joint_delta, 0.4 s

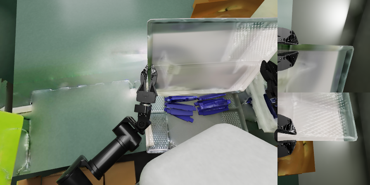R joints 32 -43 -21 -86 -63 -30 31, 426 -567 255, 99 8 14, 9 -99 -9, 12. L joints -17 21 -60 -91 17 -28 39, 499 -44 261, 91 -29 30, -34 -93 13, 13. Camera 162 71 859, 35 -7 -93, -19 -98 0

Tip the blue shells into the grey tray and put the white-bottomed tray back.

R314520566608540496558488 L425419509663513423424487
